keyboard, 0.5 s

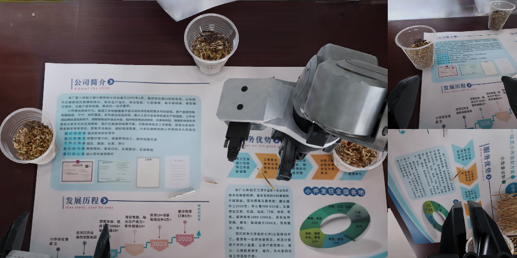R 104 655 166, -10 99 -10, 22 12 97, 6. L -139 661 84, 16 35 92, 99 -1 -17, 81. Camera 742, 0 96 28, 100 0 0

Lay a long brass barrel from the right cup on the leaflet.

R> d72 r4 w9 i6 e25 l3 z2
